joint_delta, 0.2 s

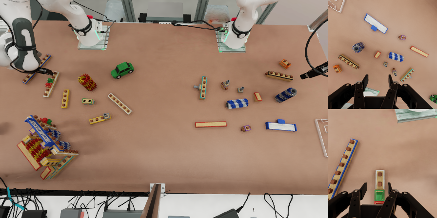R joints 50 30 -74 -146 32 133 136, 314 -729 72, -29 3 -96, 15 99 -2, 57. L joints 14 -4 6 -114 -7 99 -7, 468 654 344, -12 -18 -98, 46 -88 11, 57. Camera 839 24 935, -32 0 -95, -1 100 0

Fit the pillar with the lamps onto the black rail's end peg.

R626423374399544622445501 L519487520444479539490501
